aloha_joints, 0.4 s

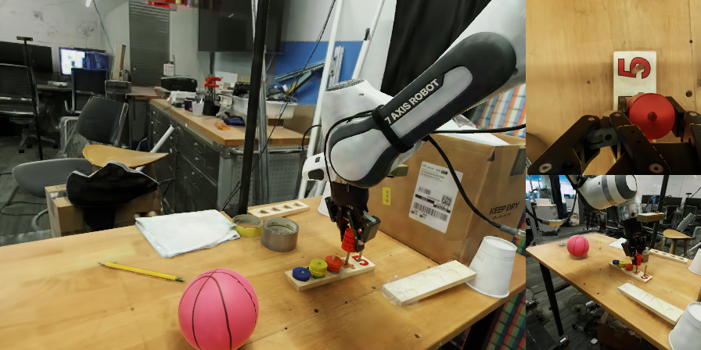R joints -3 12 -3 -121 -24 132 -78, 564 -114 73, 0 -32 -95, -100 3 -1, 36. Camera 143 413 406, 80 -52 -30, -52 -85 10
[-0.046, 0.204, -0.053, -2.120, -0.415, 2.307, -1.357, 0.43]

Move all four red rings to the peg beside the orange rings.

[-0.048, 0.220, -0.052, -2.095, -0.400, 2.290, -1.363, 0.30]
